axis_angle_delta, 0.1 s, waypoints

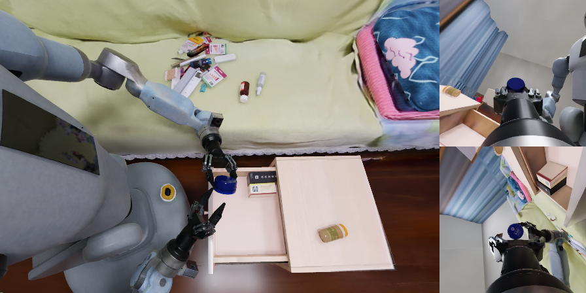R 306 -101 513, 83 48 29, -12 66 -74, 94. L 334 -84 521, -12 -92 36, -89 26 37, 64. Camera 276 -199 1082, 14 38 -91, 93 -37 -1

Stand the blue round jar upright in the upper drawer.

right position: 0.7 0.6 0.3; rotation: 0.01 -0.63 0.78 0.1; gripper: 9.4
left position: -0.5 -0.4 0.0; rotation: -0.52 0.07 -0.85 0.4; gripper: 2.3
